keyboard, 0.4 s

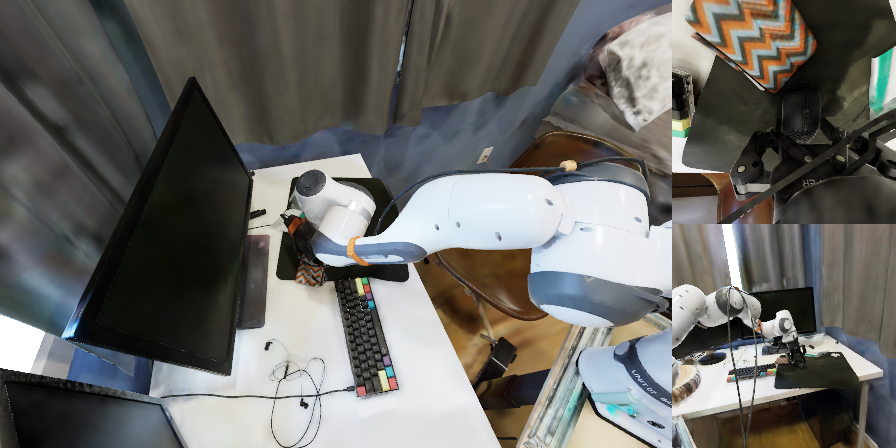R -9 726 496, 13 96 24, -57 -13 81, 68. Camera 746, 0 79 61, 100 0 0

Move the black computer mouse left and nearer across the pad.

> z16
